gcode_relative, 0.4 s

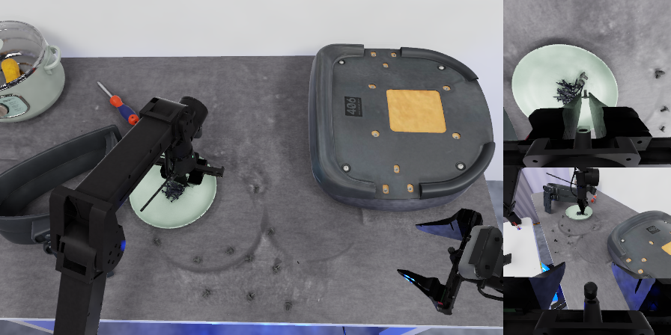R 228 -274 183, 42 71 -57, 86 -50 1, 87. L 428 149 37, -2 0 -100, -21 -98 1, 13. Camera 11 -17 850, 49 3 -87, 2 -100 -2

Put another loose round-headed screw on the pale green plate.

T1 G91 G1 X0.0 Y0.0 Z0.0 A0.0 B0.0 C0.0 S87.8
T2 G91 G1 X1.1 Y2.1 Z-3.7 A0.0 B0.1 C-0.4 S0.0
